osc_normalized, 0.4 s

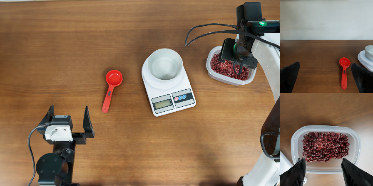R 424 -255 116, 21 -8 -98, -30 -95 1, 57. L 242 244 180, 99 0 -11, 0 -100 1, 95. Camera 31 35 904, 34 1 -94, -1 -100 -2

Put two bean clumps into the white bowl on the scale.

[0.000, 0.002, -0.065, -0.002, 0.003, -0.010, -0.19, 0.000, 0.000, 0.000, 0.000, 0.000, 0.000, -1.00]
